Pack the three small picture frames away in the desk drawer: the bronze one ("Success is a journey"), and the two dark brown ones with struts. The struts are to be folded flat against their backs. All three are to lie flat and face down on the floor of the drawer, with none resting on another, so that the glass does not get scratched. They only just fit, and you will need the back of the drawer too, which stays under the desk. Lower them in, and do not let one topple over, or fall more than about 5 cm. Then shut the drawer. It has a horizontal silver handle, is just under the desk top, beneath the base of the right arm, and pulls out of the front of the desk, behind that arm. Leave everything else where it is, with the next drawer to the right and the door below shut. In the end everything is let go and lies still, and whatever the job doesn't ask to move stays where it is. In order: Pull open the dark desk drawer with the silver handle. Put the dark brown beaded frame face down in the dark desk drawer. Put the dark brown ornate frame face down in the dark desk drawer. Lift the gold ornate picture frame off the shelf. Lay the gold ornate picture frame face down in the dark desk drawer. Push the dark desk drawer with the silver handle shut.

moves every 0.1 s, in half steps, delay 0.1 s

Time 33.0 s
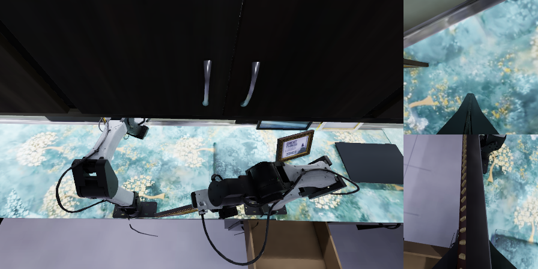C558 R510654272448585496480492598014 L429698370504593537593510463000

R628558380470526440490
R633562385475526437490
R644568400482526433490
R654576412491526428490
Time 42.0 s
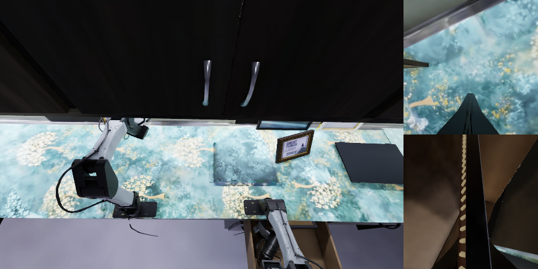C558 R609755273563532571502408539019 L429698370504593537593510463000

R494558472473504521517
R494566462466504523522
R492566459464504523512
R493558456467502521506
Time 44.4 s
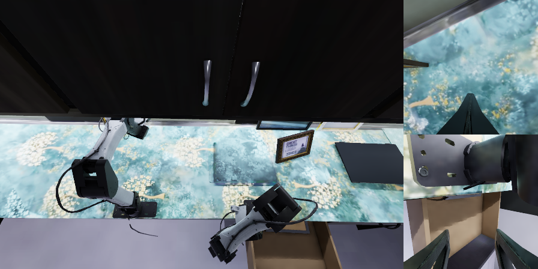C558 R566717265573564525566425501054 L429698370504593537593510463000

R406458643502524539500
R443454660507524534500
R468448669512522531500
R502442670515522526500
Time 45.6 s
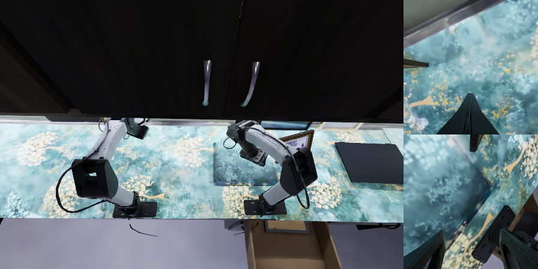C558 R575698335549586489562457434064 L429698370504593537593510463000

R616420627530522513500
R624432629530520511500
R630440630533520509500
R638456630535520508500
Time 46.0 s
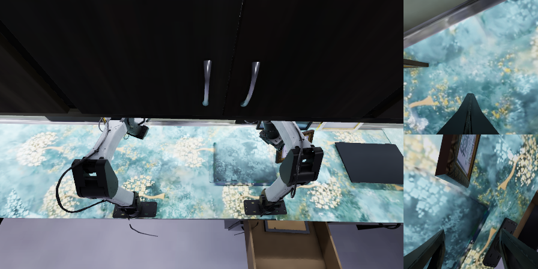C558 R596688350541590486547466419064 L429698370504593537593510463000

R644466631540520506500
R650490622540522505500
R656504620542524503500
R611498604542514497500
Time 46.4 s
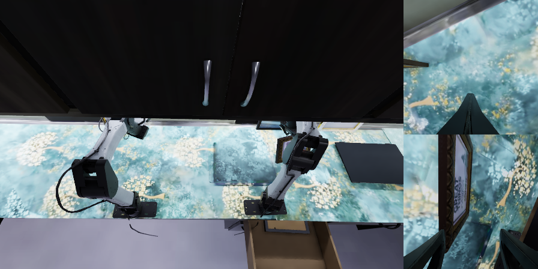C558 R620688360533592480532469410064 L429698370504593537593510463000

R565486596542502493500
R527472586543492489500
R518466586543492489500
R521466582544492487500
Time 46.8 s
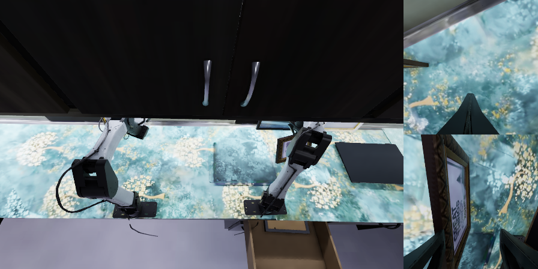C558 R629691362529593477526469408064 L429698370504593537593510463000

R521466582544494487500
R521470574539494488500
R519474563535496489500
R518480551529498490500
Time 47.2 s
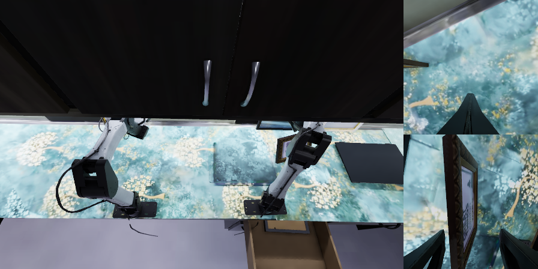C558 R629689367531594485528476407064 L429698370504593537593510463000

R514486538522500492500
R512488529518500494500
R509492522511500494500
R505494513507500495500
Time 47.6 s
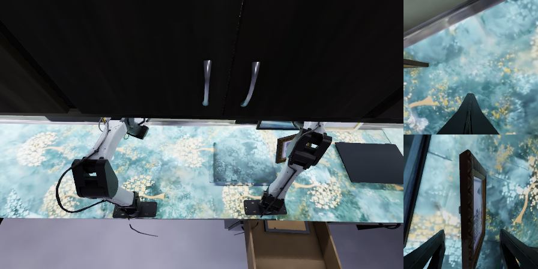C558 R631688371534594493528483406064 L429698370504593537593510463000

R503498507
hold
hold
R501500496
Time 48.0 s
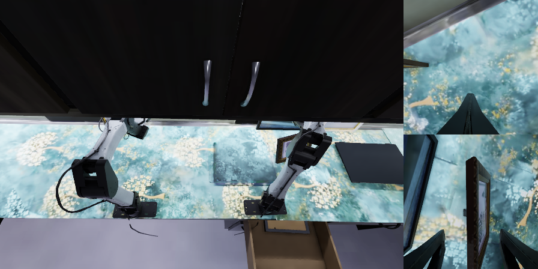C558 R631687373535594496528486405064 L429698370504593537593510463000

R501500496
R501500496
R501500496
R501500496
R501500496
R501500496
R501500496
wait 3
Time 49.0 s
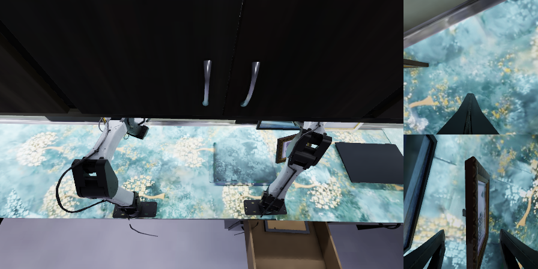C558 R631687372535594495528485405064 L429698370504593537593510463000

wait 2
R508522502
R518544502502502500500
R524558503
R527560506
R528550510506500499500
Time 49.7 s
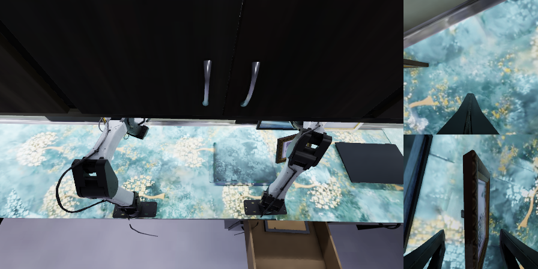C558 R632692372535594494528484405064 L429698370504593537593510463000

R522534511506498499500
R517528508
R513524505
R513528499502500500500
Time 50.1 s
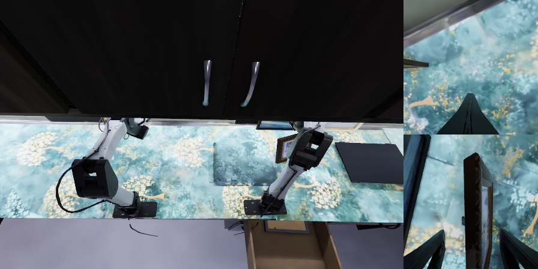C558 R634697372535593495528485405064 L429698370504593537593510463000

R513528499
R513526499
R513526497
R511526496500500502500
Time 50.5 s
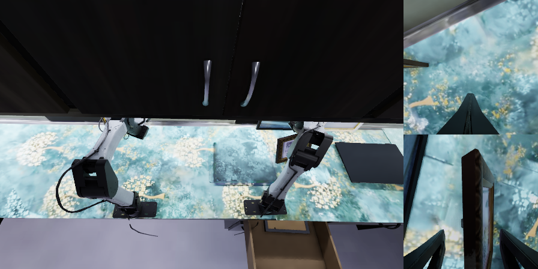C558 R635700372535593495528485405064 L429698370504593537593510463000

R511520498
R508514500
R506514499
R505514497
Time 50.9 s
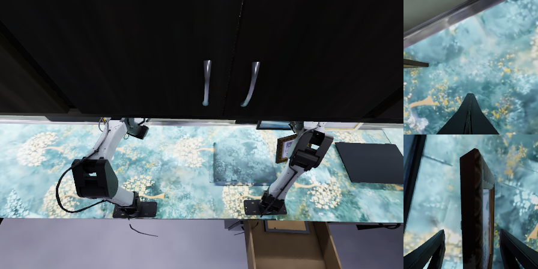C558 R636702372536593495527485405064 L429698370504593537593510463000

R505514497
R505514495
R505510497
R502508498
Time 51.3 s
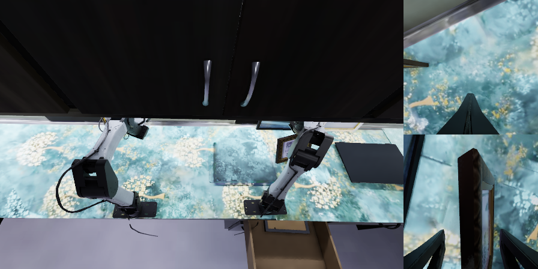C558 R636702371535593495527485405064 L429698370504593537593510463000

R500504502
R498504502
R498504502
R498504502
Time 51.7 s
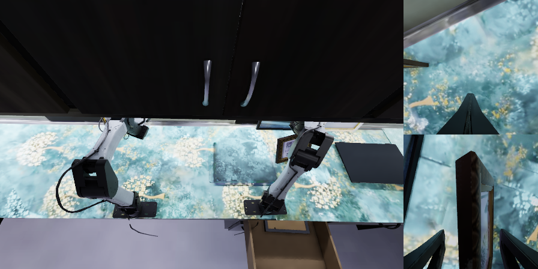C558 R637703371535593495527485405064 L429698370504593537593510463000

R496504501
R498504500
hold
hold
R503498486498500500475
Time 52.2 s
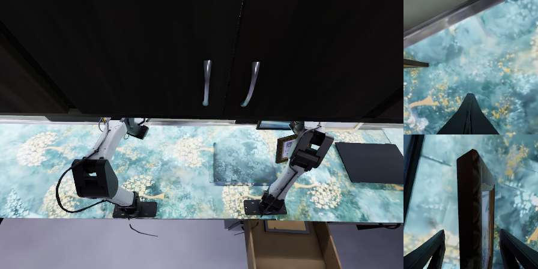C558 R636703371535594496528485405064 L429698370504593537593510463000

R508492471498500500475
R513486458500500500478
R516474454502500498491
R518468453505498497492
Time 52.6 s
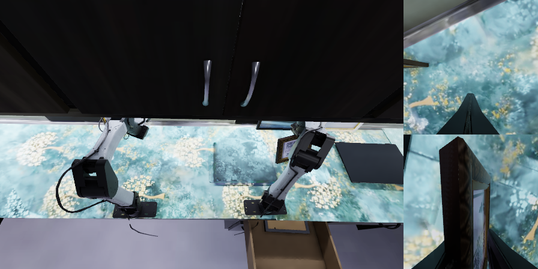C558 R638704367534594493527483405034 L429698370504593537593510463000

R516470452
R511478468503498497470
R505484485502498498471
R502490498502498498484
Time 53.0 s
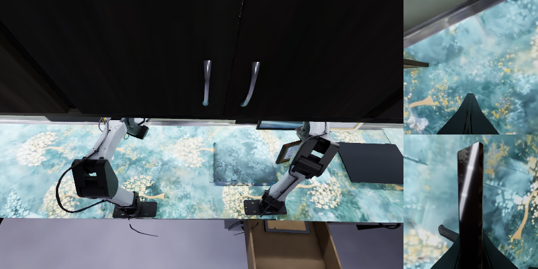C558 R640701360534594494527484405016 L429698370504593537593510463000

R500490502502498498485
R500490502502498498485
R488464497504496501490
R475438493505494503490
R441422498516488510490
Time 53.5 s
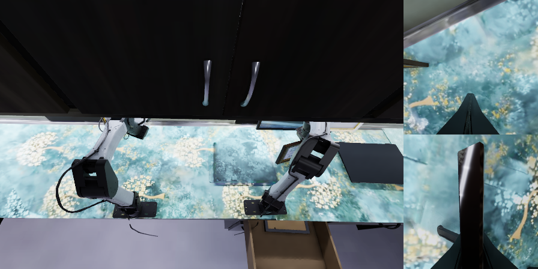C558 R640701359534594494527484405016 L429698370504593537593510463000

R416410502525482516490
R370420515540470525490
R338442522548462535490
R315470524550456545490 L541486511500508500500
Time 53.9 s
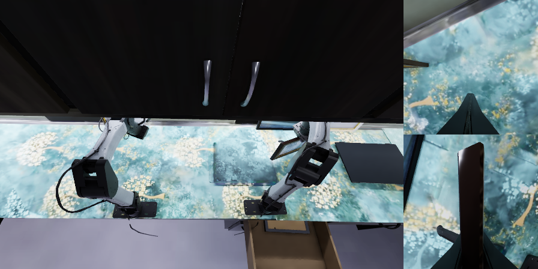C558 R626690359525596509538499407016 L429698370504593537593510463000

R305486530553452550490 L579474521498516500500
R310490537556450553490 L615462525498522500500
R312490539560450554490 L622466522494520499500
R314486538562450554490 L618478505490516500500
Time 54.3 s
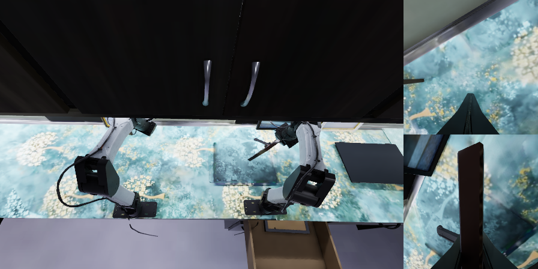C558 R601690358502596529555523420016 L439693373508592539589512455000

R316484538562448556490 L614482494487514501500
R319478533561448558490 L614482484487514503500
R320474529563448561490 L613482479487514503500
R325466516562446564490 L611484471489512504500
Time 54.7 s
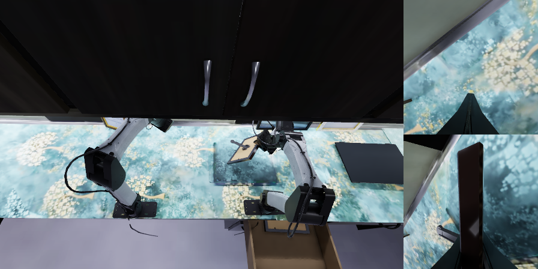C558 R570696357466582545564556447016 L464686375514592537581511442000

R327456506561444566490 L610488464489512504500
R342460484552444562490 L608490456489514506500
R355470463543444556490 L609490452490514506500
R399460476534460542490 L604492445490514506500
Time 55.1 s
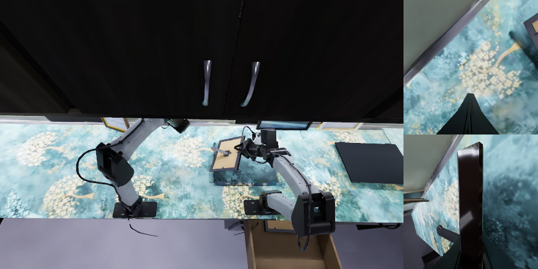C558 R547703352436563544558577475016 L484681369519592534573510432000

R439446499528476533490 L601494440492514507500
R465432521526488524490 L596496433492514507500
R475438521522492519490 L593498428492514507500
R478446516517494518490 L591500428495514505500
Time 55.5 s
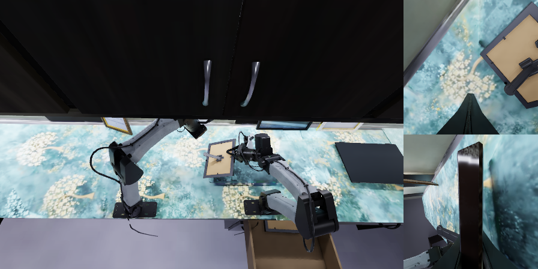C558 R539703348426554540553584485016 L503677359523592531564510423000

R481450512515494516490 L589502429497512503500
R485454513515494514490 L572514440500510502500
R488464510512494511490 L557524453500506500500
R492474509509496506490 L513556470497500503500
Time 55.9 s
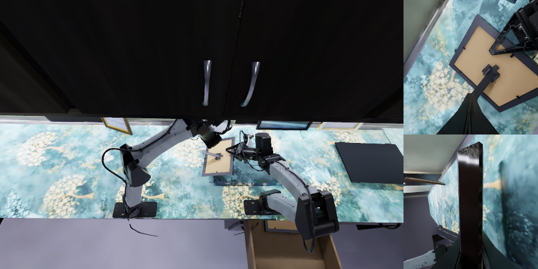C558 R537700349422548540548587489016 L518675347528592529555509417000

R496482507505498503490 L480582479496496509500
R498490508 L473562492496494507500
R501496504 L491514504503494497500
L508482512508494490500
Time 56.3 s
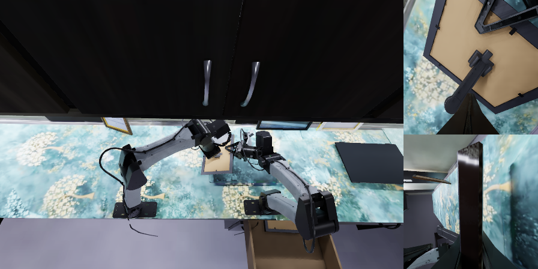C558 R536697350420544541546589493016 L516687341521595524553509416000

R502504500 L504482511506494491500
R502506500 L498490508503496495500
R502506500 L497496505
R502506500 L497498503
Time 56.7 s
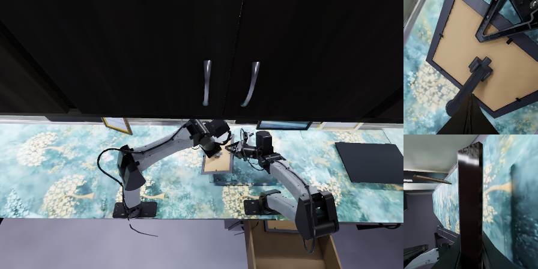C558 R536696350420544541546589493016 L517685342525593526554509416000

R500506500 L497498503
R500504500 L497498503
R502504500
R502504500
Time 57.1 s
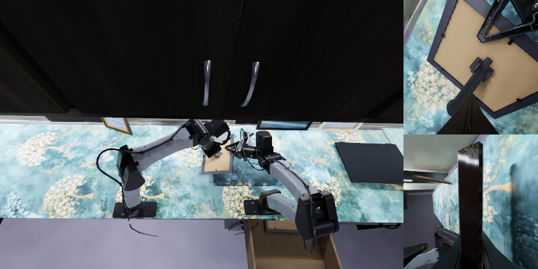C558 R536697350420544541546589493016 L517685343525593527555509417000

R502504500
R500504498
R502504500
hold
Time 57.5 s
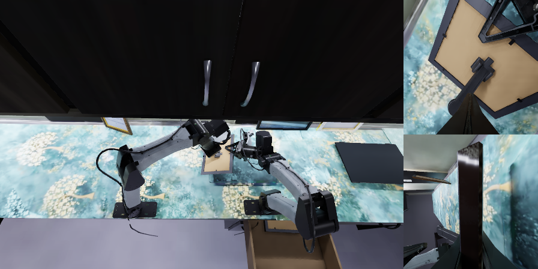C558 R536697350420545540546589493016 L517685343525593527555509417000

hold
L487522503500496500500
L476544509502494500500
L471560512502492498500
L480560518503492495500
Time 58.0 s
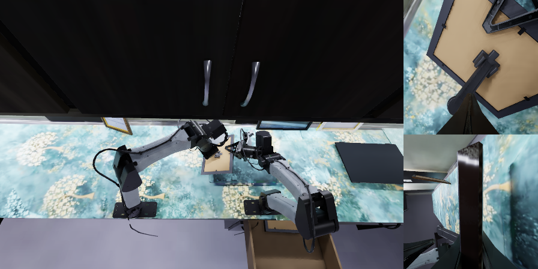C558 R536697350420545540546588493016 L513690342523594526556510418000

L496552518506494493500
L505550513506498491500
L512548511504500493500
R498496498 L517548508503500495500
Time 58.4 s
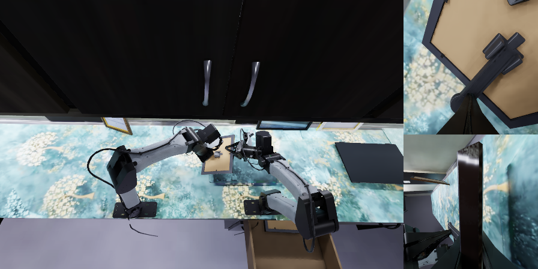C558 R537698350421546541547588492016 L509700343523593528559510420000

R498496498 L517542506500502498500
R498496498 L516544501
R497496497 L515536499
R497496497 L511532498
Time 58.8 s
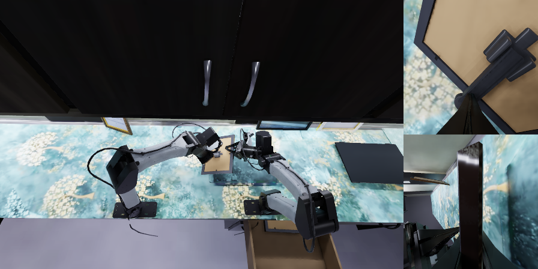C558 R537698350421546541547588492016 L510705344525592529559510420000

R498496498 L488496497497502505500
R498496500 L464468498497504505500
R498496498 L438454501495504505500
L423440504497506503500
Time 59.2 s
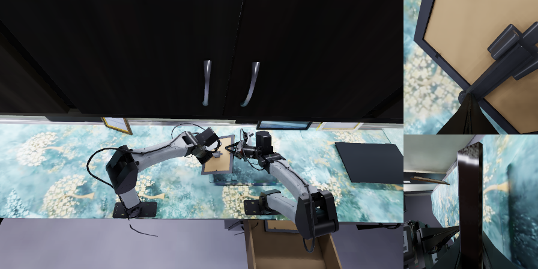C558 R537698350421546541547588492016 L508704345524593529559510420000

L439452499495508503500
L438472495493512505500
L440490493490514506500
L440494495490512506500
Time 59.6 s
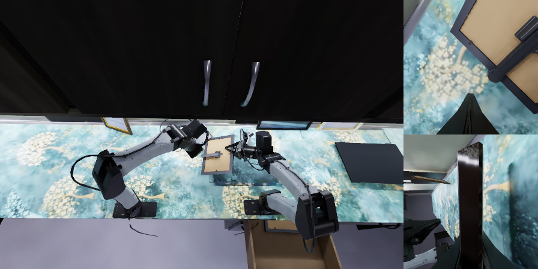C558 R536697350421545541546588492016 L497695348524592532561512421000

L446494493493510505500
L459498491493510503500
L467502491491508502500
L475504491491508502500
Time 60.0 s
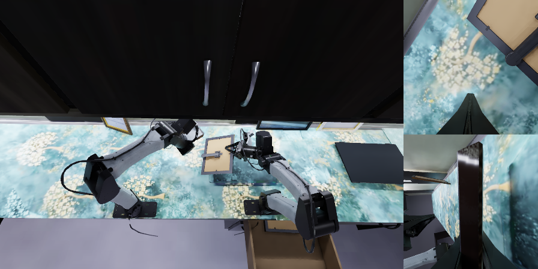C558 R536697350421545541546588492016 L488692350523592532560512421000

L482506490491508502500
L484506488492508500500
L484504490494506501500
L486504491494506501500
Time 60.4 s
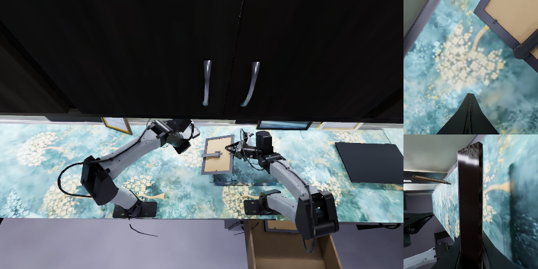C558 R536697350421545541546588492016 L484691351523592532560512421000

L488502491494506501500
L492506490492506500500
L495508487492506500500
L499508485492508500500
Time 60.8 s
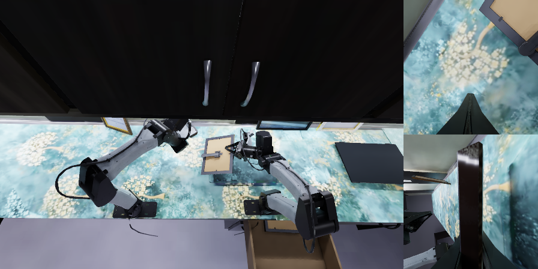C558 R536697350421545541546588492016 L481691352523592533561513422000

L501508484492508500500
L503508486492506500500
L503508488492506500500
L502506490494504501500
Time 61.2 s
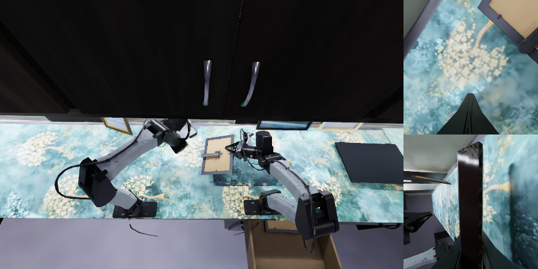C558 R536697350421545541546588492016 L481691351523592532560512421000

L503506495
L503504497
L502504498
hold
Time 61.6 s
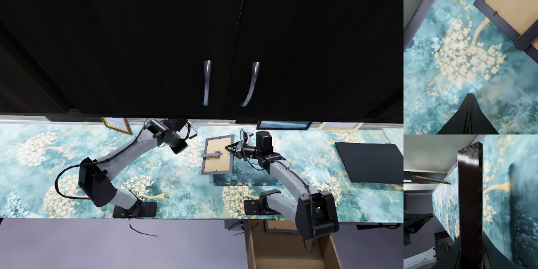C558 R536697350421545541546588493016 L481691350524593529559510420000

hold
hold
hold
hold
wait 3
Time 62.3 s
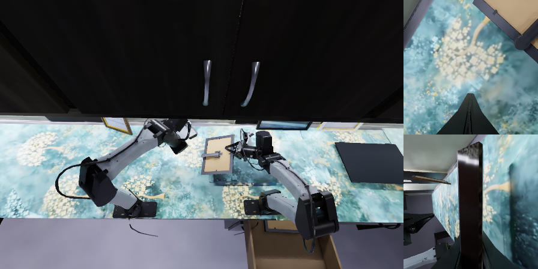C558 R536697350421545541546588493016 L481692349523593528559510420000

hold
L529508498
L555520493502494498500
L578526490502492498500
L559514500505490497500
L558510506507486495500
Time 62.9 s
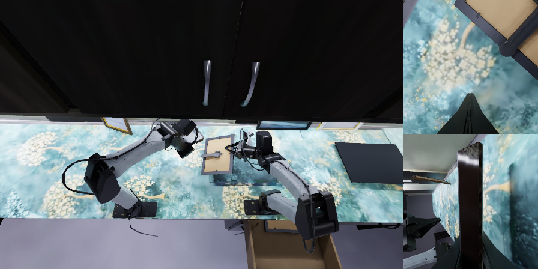C558 R536697350421545541546588493016 L489697346523594525556508418000

L566508508510486494500
L570510509511488494500
L577520504510492494500
L574526508510494494500
